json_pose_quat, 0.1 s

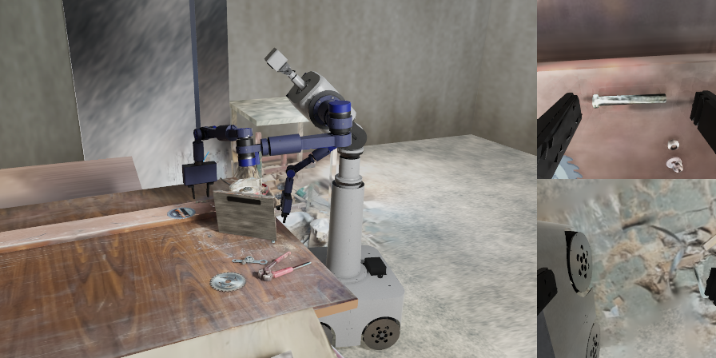R 227 -421 -327, 14 1 -99, -3 -100 -1, 82. L 688 122 59, 0 0 -100, -96 -27 0, 58. Base. Camera 609 2146 867, -11 -93 -34, -99 11 0
{"right": {"position": [0.227, -0.421, -0.327], "rotation": [0.006, -0.997, 0.017, -0.072], "gripper": 0.082}, "left": {"position": [0.688, 0.122, 0.059], "rotation": [0.001, 0.797, -0.604, 0.000], "gripper": 0.058}, "base": [0.000, 0.000, 0.000]}

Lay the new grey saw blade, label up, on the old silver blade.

{"left": {"position": [0.692, 0.121, 0.088], "rotation": [0.000, 0.798, -0.603, 0.005]}, "base": [0.000, 0.000, -0.001]}
